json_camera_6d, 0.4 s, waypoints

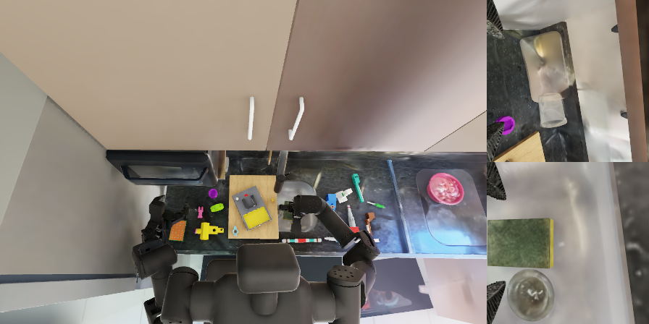R 268 270 1446, 4 27 96, -99 -13 7, 95. L -290 151 1149, 19 -52 83, 97 24 -7, 95. Camera 1347, 1 -38 -92
{"right": {"position": [0.268, 0.270, 1.446], "rotation": [-0.143, 0.954, -0.265, -0.989, -0.128, 0.073], "gripper": 0.095}, "left": {"position": [-0.290, 0.151, 1.149], "rotation": [0.163, -0.817, -0.553, 0.968, 0.240, -0.070], "gripper": 0.095}}

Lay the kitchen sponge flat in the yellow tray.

{"right": {"position": [0.267, 0.280, 1.493], "rotation": [-0.148, 0.943, -0.299, -0.989, -0.131, 0.075], "gripper": 0.095}, "left": {"position": [-0.290, 0.151, 1.149], "rotation": [0.163, -0.817, -0.553, 0.968, 0.240, -0.070], "gripper": 0.095}}
